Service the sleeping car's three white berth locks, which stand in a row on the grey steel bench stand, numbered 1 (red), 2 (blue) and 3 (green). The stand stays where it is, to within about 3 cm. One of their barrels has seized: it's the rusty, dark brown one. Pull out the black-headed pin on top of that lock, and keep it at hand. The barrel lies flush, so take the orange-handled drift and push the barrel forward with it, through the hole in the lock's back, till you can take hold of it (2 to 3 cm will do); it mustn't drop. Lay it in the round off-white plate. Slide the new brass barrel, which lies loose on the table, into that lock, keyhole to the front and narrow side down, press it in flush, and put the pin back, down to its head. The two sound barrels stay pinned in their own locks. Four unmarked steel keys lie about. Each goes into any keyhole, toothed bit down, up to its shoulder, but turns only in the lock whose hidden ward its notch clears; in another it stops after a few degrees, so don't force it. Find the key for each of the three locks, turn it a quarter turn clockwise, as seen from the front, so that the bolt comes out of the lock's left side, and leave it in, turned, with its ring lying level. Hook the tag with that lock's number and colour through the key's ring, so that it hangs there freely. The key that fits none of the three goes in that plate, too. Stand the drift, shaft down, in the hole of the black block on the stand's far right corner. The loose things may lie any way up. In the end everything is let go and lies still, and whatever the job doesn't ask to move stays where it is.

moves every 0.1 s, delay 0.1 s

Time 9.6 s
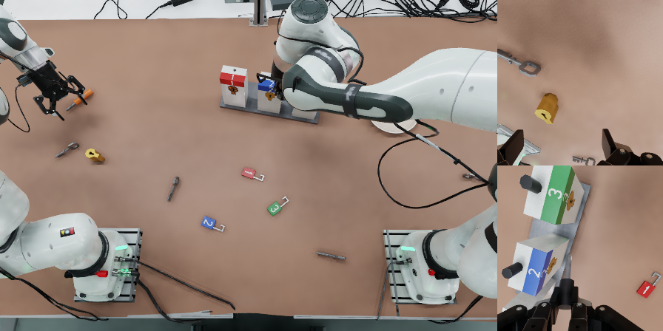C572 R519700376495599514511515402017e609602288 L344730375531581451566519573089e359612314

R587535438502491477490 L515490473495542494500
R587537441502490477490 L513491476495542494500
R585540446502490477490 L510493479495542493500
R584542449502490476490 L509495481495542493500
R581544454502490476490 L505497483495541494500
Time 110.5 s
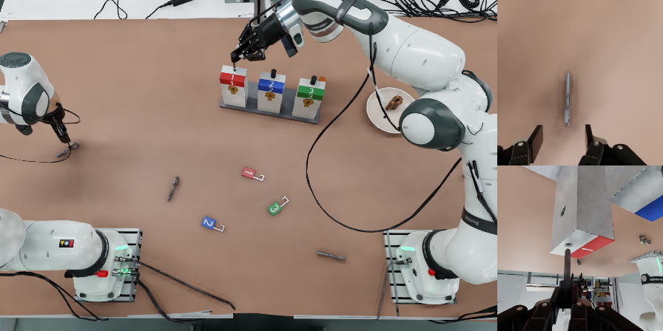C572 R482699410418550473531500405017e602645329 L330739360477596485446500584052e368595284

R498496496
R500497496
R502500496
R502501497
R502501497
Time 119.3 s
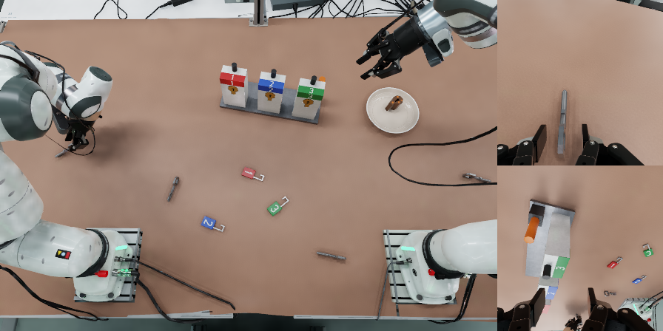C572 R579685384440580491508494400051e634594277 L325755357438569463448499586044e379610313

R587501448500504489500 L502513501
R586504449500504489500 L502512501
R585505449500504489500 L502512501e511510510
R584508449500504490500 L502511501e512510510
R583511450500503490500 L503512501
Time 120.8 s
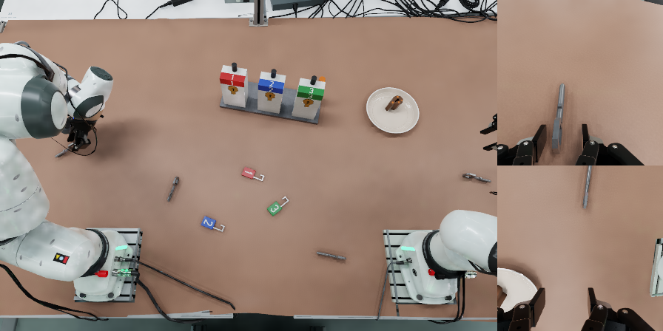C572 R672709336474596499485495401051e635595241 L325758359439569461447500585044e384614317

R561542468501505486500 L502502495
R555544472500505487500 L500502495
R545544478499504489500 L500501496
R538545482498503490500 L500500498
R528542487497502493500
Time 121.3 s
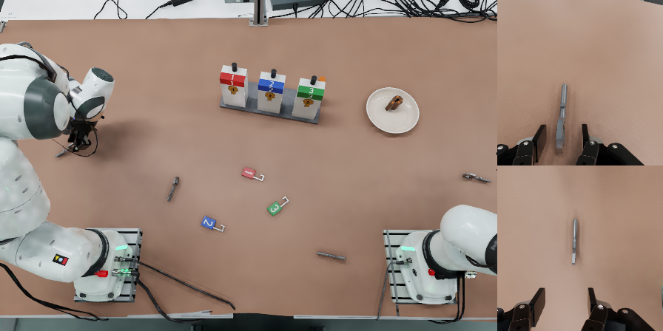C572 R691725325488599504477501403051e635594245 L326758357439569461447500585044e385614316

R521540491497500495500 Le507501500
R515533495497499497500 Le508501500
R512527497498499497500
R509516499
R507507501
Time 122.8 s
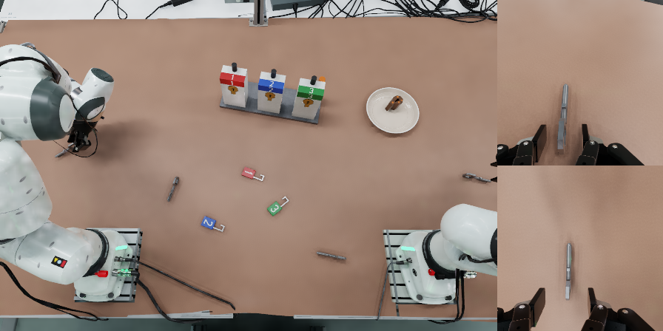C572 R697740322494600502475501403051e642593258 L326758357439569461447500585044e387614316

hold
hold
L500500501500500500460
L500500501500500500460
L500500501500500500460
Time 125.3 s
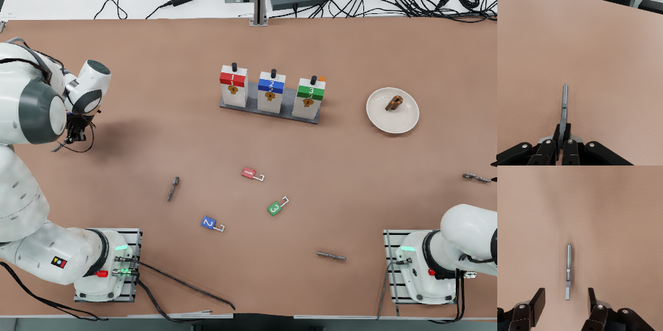C572 R697740322494600502476500403051e642593258 L327750361437569463450501587007e386610311

L559452510503538502494
L573461507503540501494
L580466507504541501494
L585471507504540501494
L587475507505538501494
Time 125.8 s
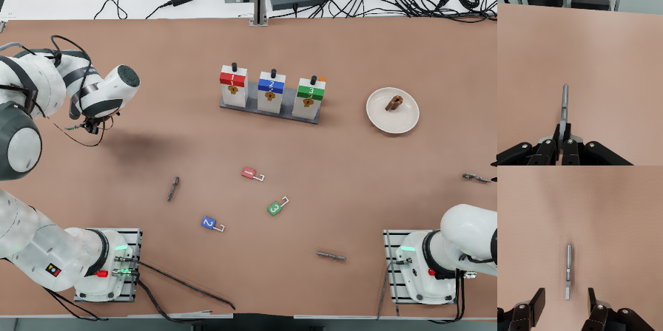C572 R697740322494600502476500403051e642593258 L350736369427568497494499600007e386600294

L587478506505536500494
L587481506505536501494
L587483504505535500494
L588485503504535500494
L589487501504535500494
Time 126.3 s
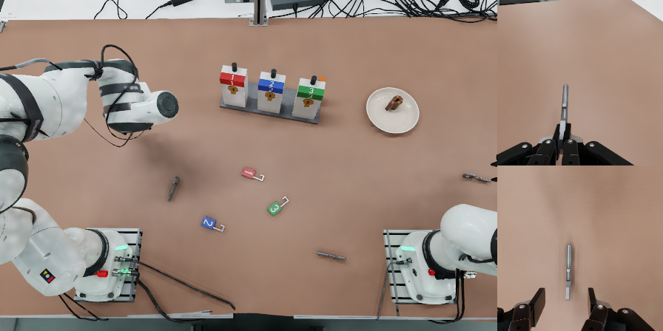C572 R697740322494600502476500403051e642593258 L385732373433568530538497593007e388597285

L589487500504536500494
L590487498503536501494
L590487498503537501494
L592488498503538501494
L593489498504538501494
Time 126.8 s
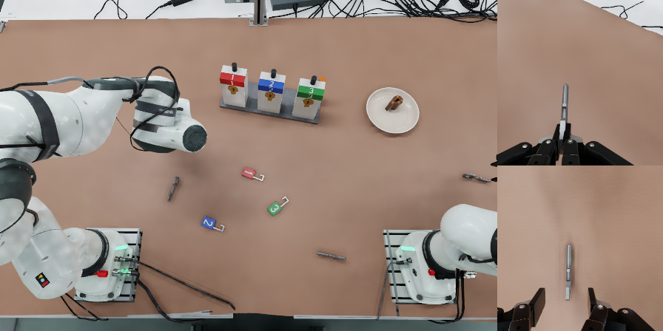C572 R697740322494600502476500403051e642593258 L419731372452568556573496568007e393597281

L593491497504540502494
L593494496503541502494
L586498496503540503494
L579501497503539503494
L567502500503536503494
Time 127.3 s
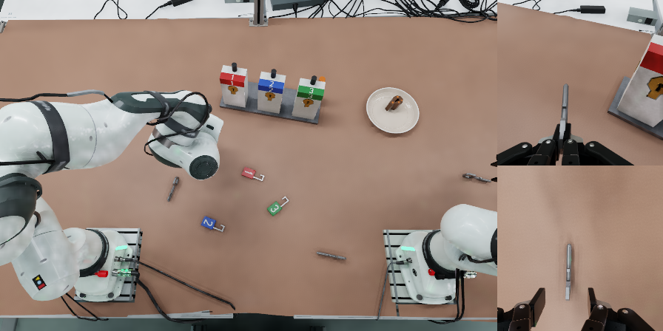C572 R697740322494600502476500403051e642593258 L452728370483566573597496526007e396597280

L557502501502534503494
L548501506502530503494
L542501510501528502494
L531500520501520502494
L522501528500513501494
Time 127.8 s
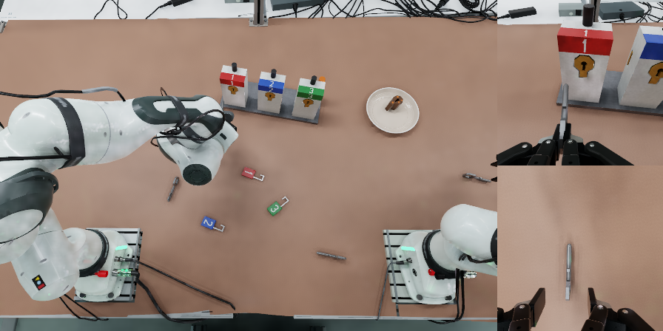C572 R697740322494600502476500403051e642593258 L471729370509564576599499488007e401599283

L515501530500508501494
L513501527500506500494
L510501518500505500494
L508501509501505499494
L506500502501505499494
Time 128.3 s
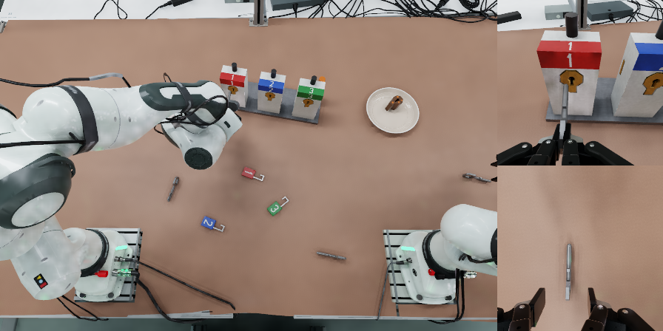C572 R697740322494600502476500403051e642593258 L475729380513564576598501483007e404602287

L505499499500504499494
L505498499500503498494
L505498499500503498494
L503498500
hold
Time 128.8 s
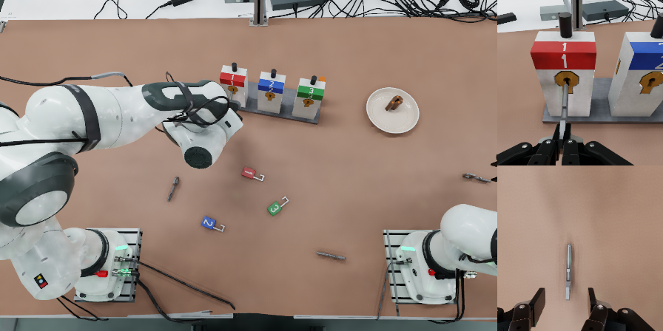C572 R697740322494600502476500403051e642593258 L476730380515564575598501480007e404602288

hold
hold
hold
hold
hold
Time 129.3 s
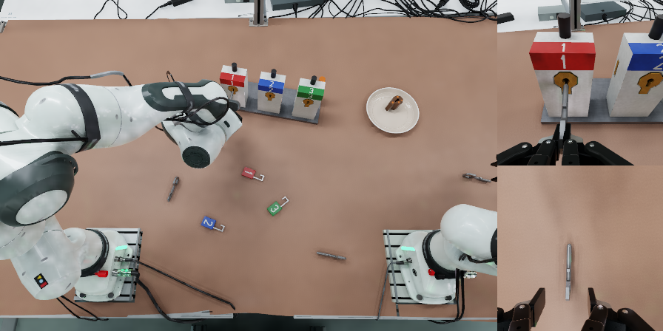C572 R697740322494600502476500403051e642593258 L476729380516564575598500479007e404602288

L499500501
L497501503500502499494
L497501505
L498502506
L499501505
L502501504
L502502503
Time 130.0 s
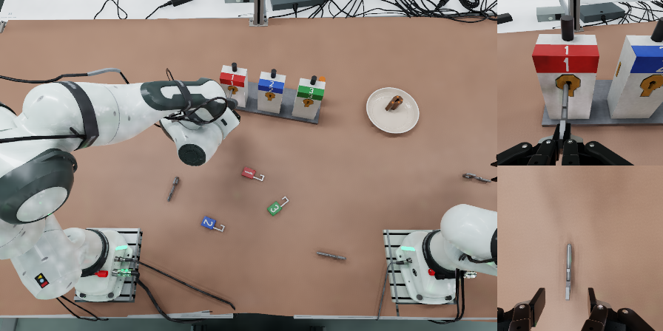C572 R697740322494600502476500403051e642593258 L475729382518564575597499478007e404602289

L502503503
L502504503
L502504503
L502504503
L502504503
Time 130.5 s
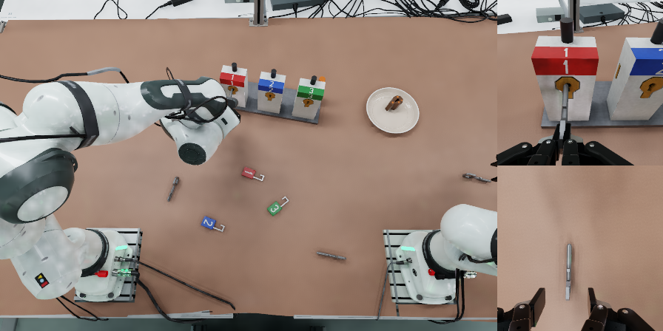C572 R697740322494600501476500403051e642593258 L476729382518563575597499477007e404603289

L501504503
L501504502
L501503502
L501502502
L501501502
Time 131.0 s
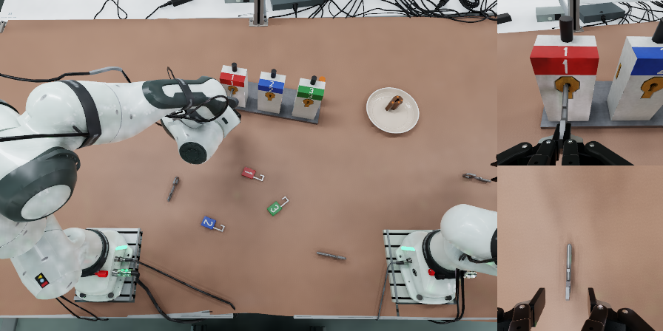C572 R697740322494600501476500403051e642593258 L476730383518564575597499478007e404603290

hold
L500499502
L500499502
L500499505
L501499507
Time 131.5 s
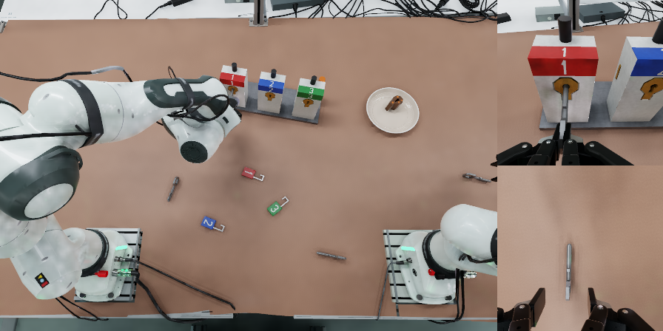C572 R697740322494600501476500403051e642593258 L476730384518564575597499478007e405604290

L501500507
L501500508
L501500508
L501500507
L501500507
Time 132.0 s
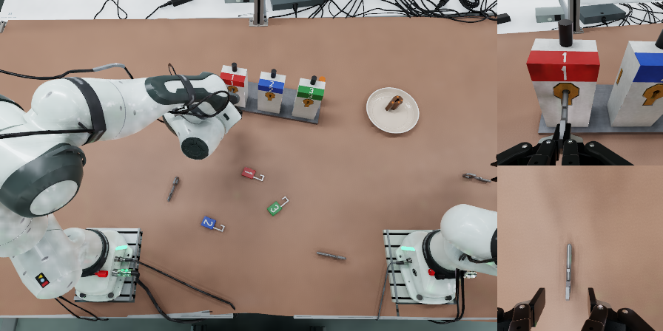C572 R697740322494600501476500403051e642593258 L477730386518564575598498478007e406604291

L501500508
L500500507
L501500507
L501500508
L501500507
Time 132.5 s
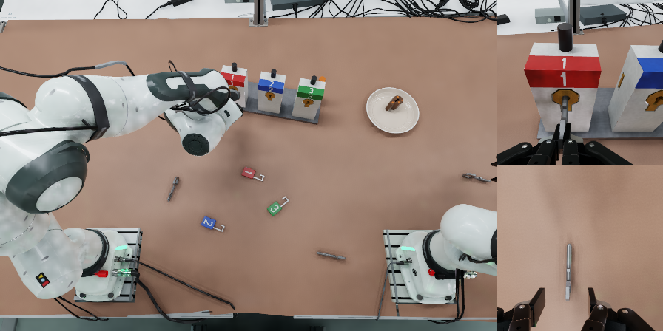C572 R697740322494600501476500403051e642593258 L477730389518563575598498478007e407605293

L501500507
L501500508
L501500506
L501500507
L501500507
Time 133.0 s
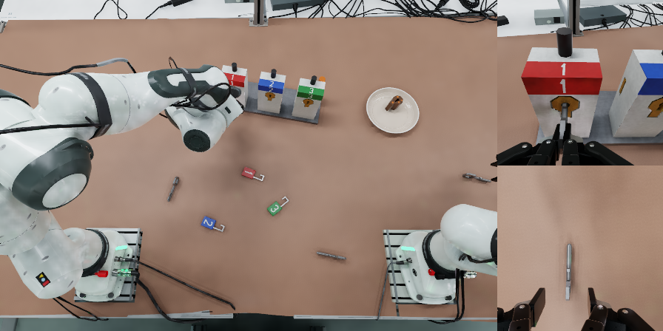C572 R697740322494600501476500403051e642593258 L478730392519563575597498478007e407606294

L501500508
L501499510
L500500500500500500494
hold
hold
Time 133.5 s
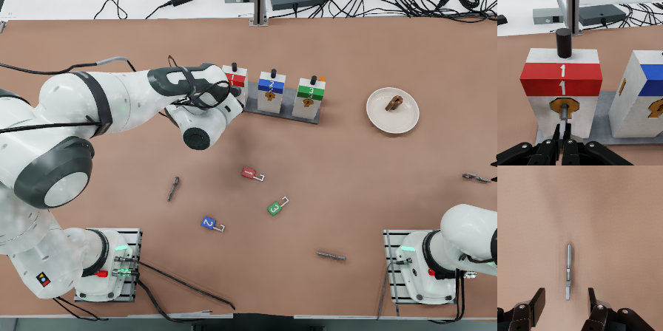C572 R697740322494600502476500403051e642593258 L478730392519564574597498477007e407607294

hold
L500499502
L500499504
L501499506
L501499509
L502499510
L502499512
L502499511501500505494
L501499511503500509494
L501499511503499513494
L501499511505498515494
L501498511506498517494
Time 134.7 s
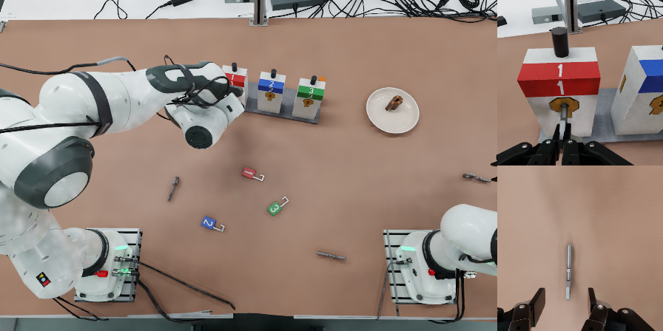C572 R697740322494600502476500403051e642593258 L478730392516565574597504476007e408607294

L501498511506498517494
L501498511505498516494
L501498511505498514494
L501498511504498513494
L501498511504498512494
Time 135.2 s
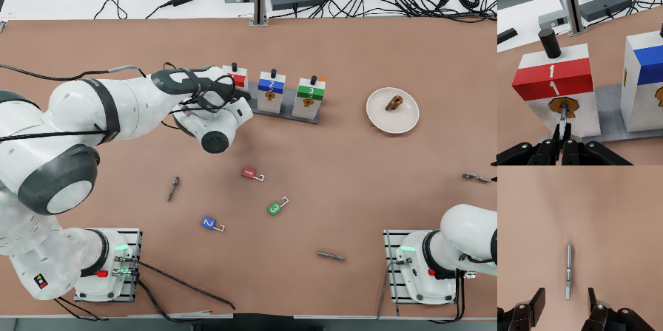C572 R697740322494600502476500403051e642593258 L478730392505563577595520477007e410607293

L500498508504499513494
L500500500500500500494
L500500500500500500494
hold
L499499499
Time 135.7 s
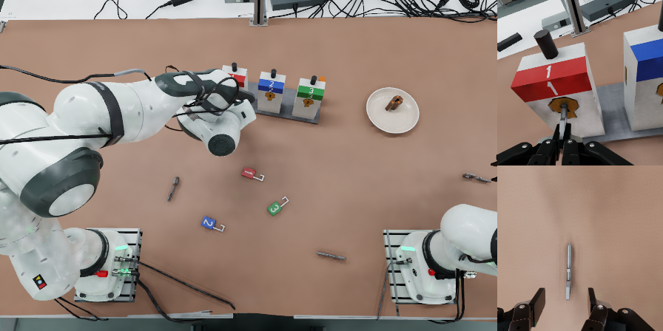C572 R697740322494600502476500403051e642593258 L478730392502562578594526477007e411608292

L499499499
L498498498
L498498497
L497498496
L497497496
L496497495
L496496494
L495496494
L495495493
L495495493
L495495497500500502494
L495494499500500503494
L496494502501500505494
L496494504501500505494
L495493501502500508494
L495493498502499510494
L495493498502498509494
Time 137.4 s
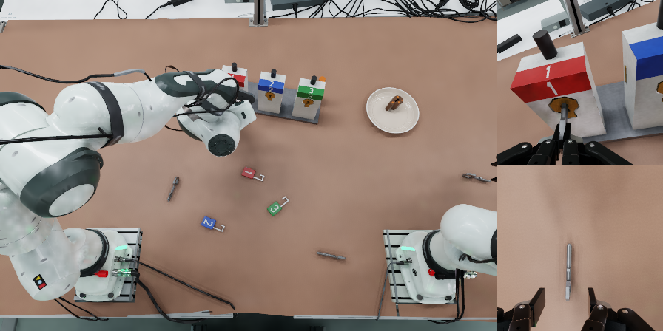C572 R697740322494600502476500403051e642593258 L478730392501562579593529476007e411608292

L496493498502498509494
L496494498502497509494
L496494498504497516494
L496494498505497522494
L496494498506497527494
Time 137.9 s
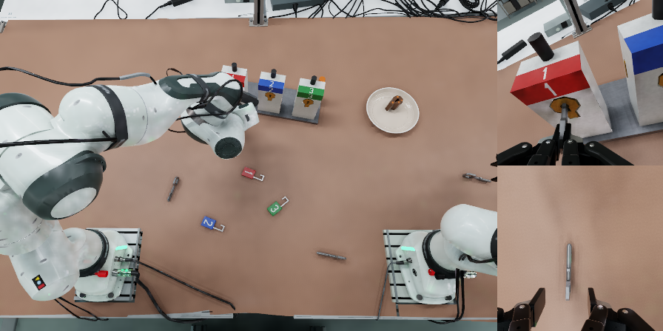C572 R697740322494600502476500403051e642593258 L477730392495559580589540476007e413609292

L496495498507497529494
L496495498506497530494
L496495498506497530494
L496495498506497530494
L495495498506496530494
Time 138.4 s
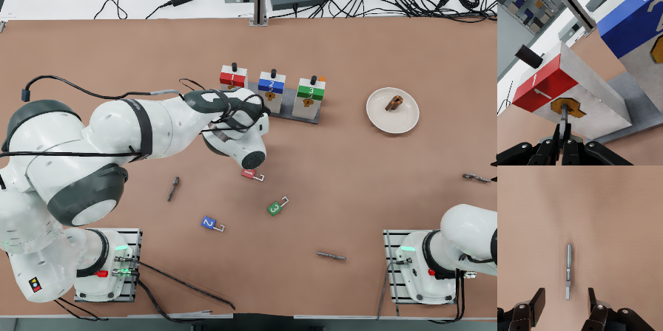C572 R697740322494600502476500403051e642593258 L477729392477546586570569482007e421614291

L496495498505496530494
L496495498505496530494
L496494498505496530494
L496494498505496530494
L496494498506496530494
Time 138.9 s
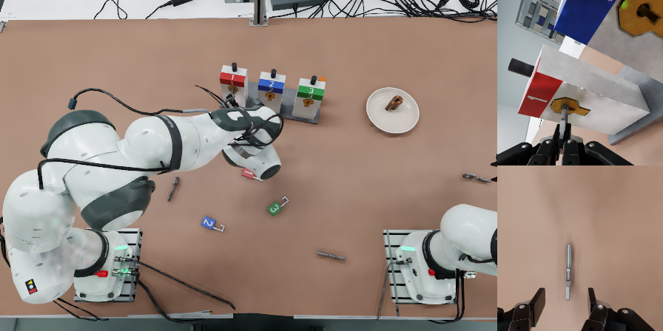C572 R697740322494600502476500403051e642593258 L476729393464528589543590489007e431623290

L496494498506496531494
L496494497506496531494
L496494497506496531494
L496494497506497528494
L496494498505497525494
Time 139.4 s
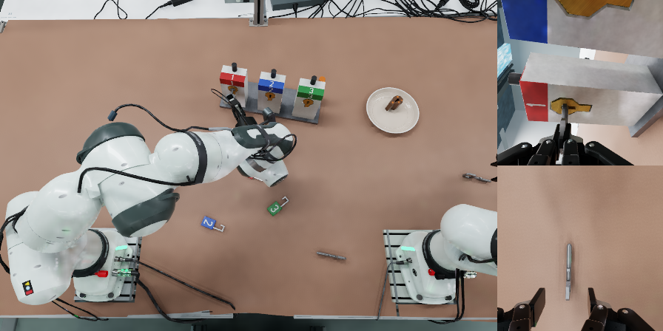C572 R697740322494600502476500403051e642593258 L476729392457508590511599496007e439633289

L495494498505497523494
L496494498504497522494
L496494498504498522494
L496494498504498522494
L496494498504498522494
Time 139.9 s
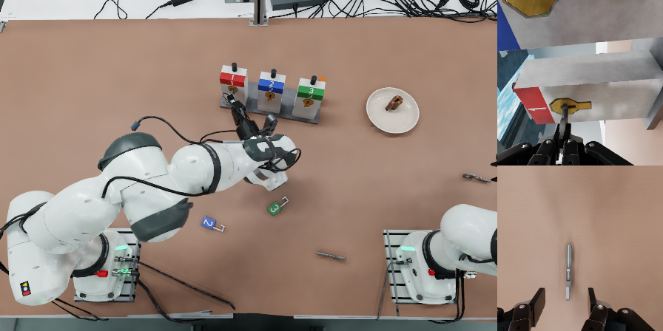C572 R697740322494600502476500403051e642593258 L476728393456492590487599502007e444642287

L496494497504497522494
L496494497504497522494
L500500500500500500493
L500500500500500500493
hold
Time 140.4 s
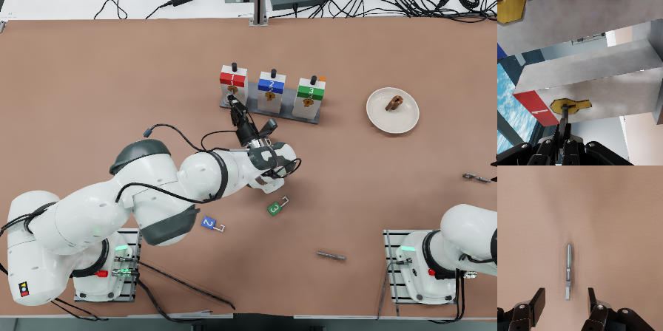C572 R697740322494600502476500403051e642593258 L477728392458483589474596507007e447647286

L499500499
L498500499
L498499498
L498499498
R496509501500500500492 L497500499497499498493
R492518503499501501492 L497500499495499494493
R487528505499501501492 L497500499494498490493
R484537509 L497500500492498487493
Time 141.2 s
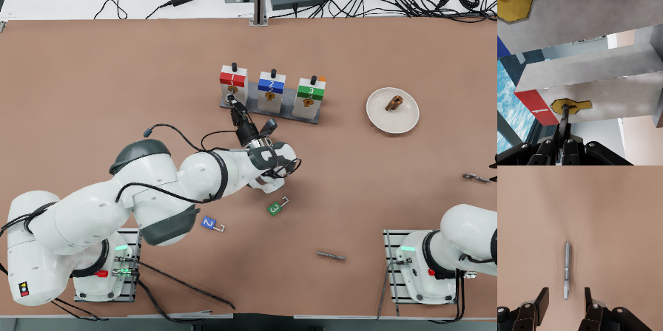C572 R696741322494600502476500403043e643593259 L477728392458483589477597508007e447647286

R486542510 L497500500491498484493
R489544508 L496500501490498483493
R494540506 L495500501491498487493
R498534504 L494500501492498492493
R501527503 L494500501493499496524
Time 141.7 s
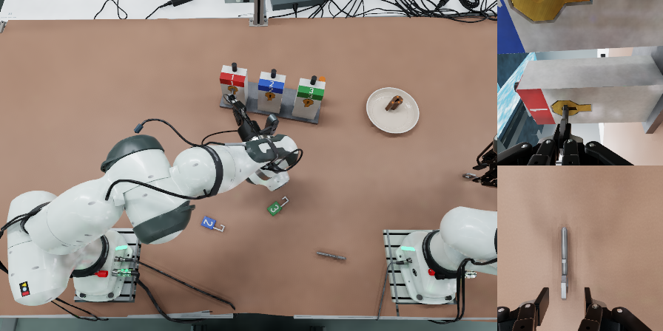C572 R689752324493600502473500404043e647593269 L478728392455494589493600503007e445642287

R503520504 L493500501494499498524
R505515505 L498500493495499498524
R505513505 L500497483496498499512
R506511506 L505496471497498500500
R505511506 L508497461497497501500
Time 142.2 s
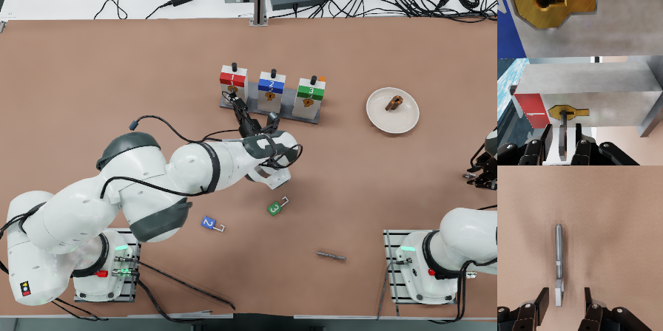C572 R688756323492600501473499404043e649594275 L479729393456499590497600500030e444640287

R506511505 L504496448492492496522
R506510505 L498494439486488492522
R506510505 L488489434480483487521
R506509505 L479483434475481483508
R506509505 L464480433471480482500
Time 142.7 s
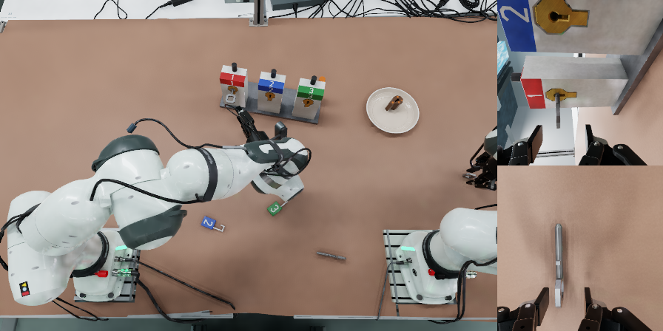C572 R688756324492600502473500404043e649595276 L484730377450515585509599488052e441635284

R505509504 L452482433469480480500
R504508501 L439485432468481479500
R503506499 L431486430468481479500
R501503499 L425488428468482479500
L422489426469483479500
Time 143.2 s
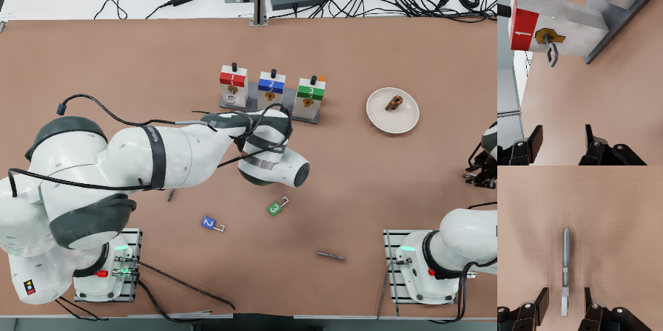C572 R690759325493600500475499403043e650596281 L472725357442557559542582462052e424613282

R499497499 L420491426469483479500
R499497500 L419493426470483479500
R499497500 L421497428470483478500
R499497500 L425500430471483478500
R499497500 L432505435472484478500
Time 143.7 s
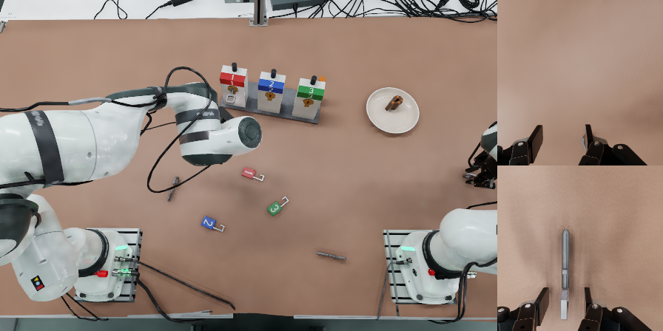C572 R690759325493600500475498403043e651596282 L449723338454586520572550451052e396596275

R499497500 L439509439473485478500
R498497500 L450513445475486479500
R498497500 L459516450476487480500
R498497500 L469521454479489483500
R498498499 L476525456481490484500
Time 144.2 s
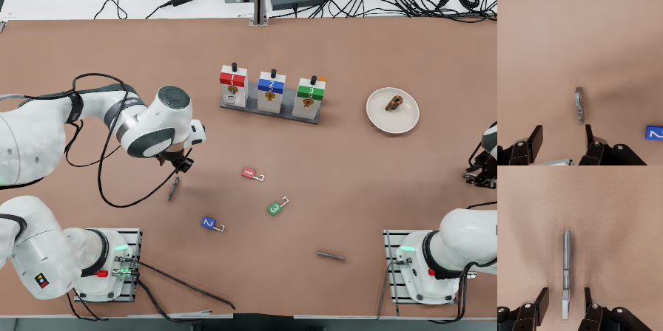C572 R690759325493600500475499403043e651596281 L429727324476596485589516458052e376592266

R497499498 L484528460486493489500
R497500497 L490530463490496492500
R497500497 L495527468493498495500
R498500498 L498524471494499497500
L499517476494500498500
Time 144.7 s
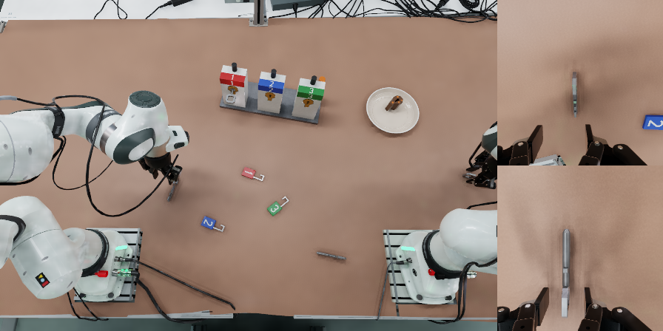C572 R690759325493600501475499403043e650596281 L423736317488596474593502464052e373592267

L501512479494500498500
L502507481494500498500
L502505482495500498500
L502504482495500498500
L502504482495500498500
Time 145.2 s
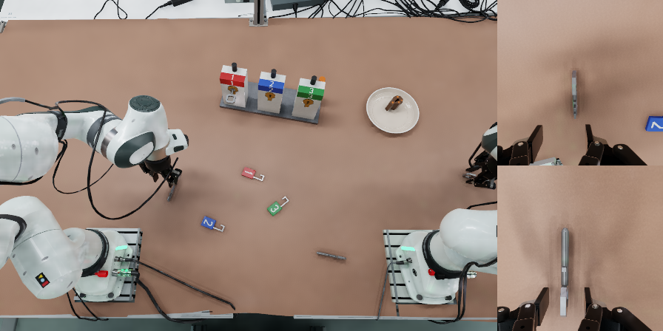C572 R690759325493600501475499403043e650596280 L423739316489596473593501464052e375592268

L502504484496500499500
L501503488497501500500
L501501493
L500500497
hold
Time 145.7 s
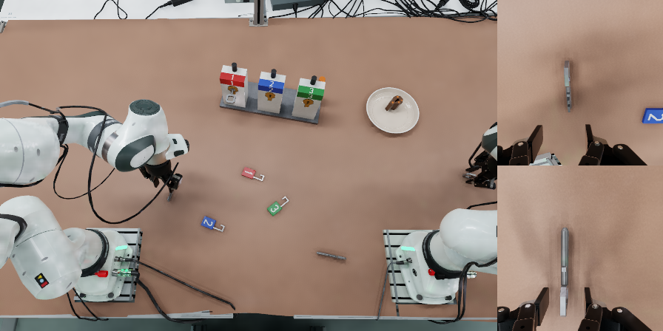C572 R690759325493600501475499403043e650596280 L423740311490595470593499464052e375592268

hold
hold
hold
R501500500500501500460
R501500500500501500460
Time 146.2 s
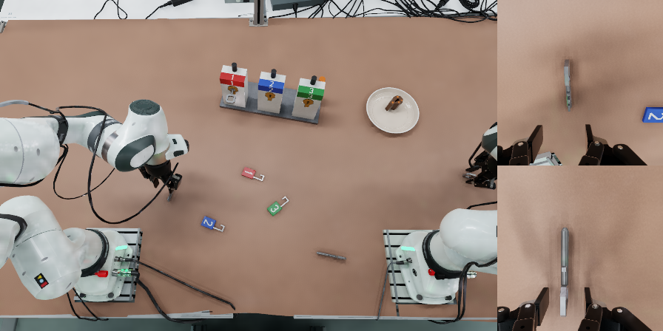C572 R690759325493600501475499403043e650596280 L423740311490595470593498464052e375592268

R501500500500501500460
R500500501500500500474 L501499502
R500500501500500500489 L501499502
R500500501500500500493 L501499502
R500500501500500500493 L501499502
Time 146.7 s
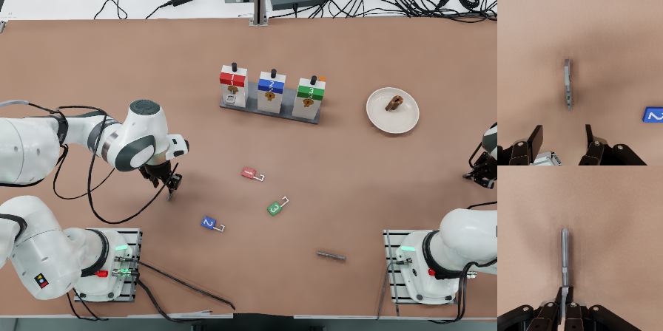C572 R690759325493600501474499403007e650596280 L423740311490595470593498464052e375592268

R500500501500500500493 L501499502
hold
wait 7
R500490500
R500480500
R500468500
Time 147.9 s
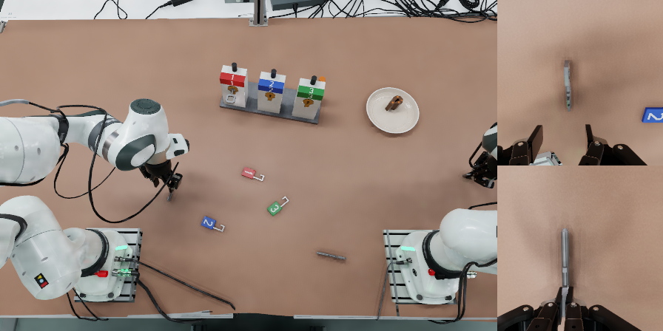C572 R690758325493600500476498403007e650595279 L423740311490595470593499464052e375592268

R500458500
R487448506502495499493
R474442511502488499493
R453444518502481499493
R437448522501477498493
